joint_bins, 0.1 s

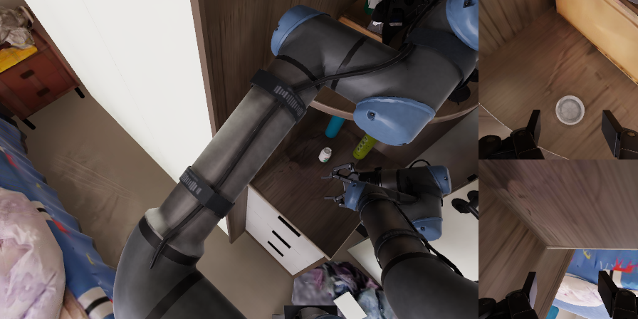R joints -109 -98 -128 -49 141 49, 417 -285 132, 18 75 -63, -89 -14 -42, 60. L joints -131 -110 -48 -89 111 -40, 502 -265 525, 50 2 -86, 3 -100 0, 60. Camera 73 -10 985, 46 1 -89, 1 -100 0

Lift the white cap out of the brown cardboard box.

128 128 128 128 128 128 173 129 128 124 132 128 129 150
